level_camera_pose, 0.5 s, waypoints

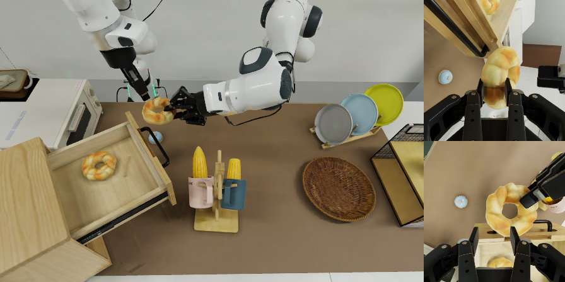R -191 487 523, 20 98 2, 53 -9 -84, 49. L -109 539 494, -84 50 19, -49 -86 14, 32. Camera 892, 2 81 59, 100 -2 0
R452622381520598502553491416049 L473635374416550519451414514032

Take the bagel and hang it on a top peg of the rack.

R436632367518598491490493401049 L515631359416553486452439563000
